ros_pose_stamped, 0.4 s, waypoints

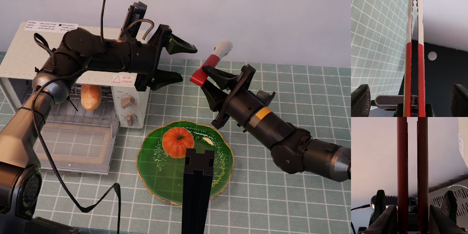R 278 8 334, 69 72 6, -27 33 -91, 22. L 305 58 342, 35 -83 -45, 27 -37 89, 64. Camera -249 37 926, 58 4 -81, 6 -100 0
right_pose: {position: {x: 0.2785, y: 0.0077, z: 0.3336}, orientation: {x: -0.567, y: 0.388, z: -0.120, w: 0.717}}
right_gripper: {position: 0.0224}
left_pose: {position: {x: 0.3046, y: 0.0579, z: 0.3416}, orientation: {x: 0.824, y: 0.210, z: 0.077, w: 0.521}}
left_gripper: {position: 0.0639}

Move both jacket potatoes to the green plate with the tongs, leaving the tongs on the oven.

right_pose: {position: {x: 0.2785, y: 0.0077, z: 0.3338}, orientation: {x: -0.566, y: 0.388, z: -0.121, w: 0.718}}
right_gripper: {position: 0.0000}
left_pose: {position: {x: 0.3046, y: 0.0514, z: 0.3428}, orientation: {x: 0.819, y: 0.207, z: 0.066, w: 0.531}}
left_gripper: {position: 0.0641}
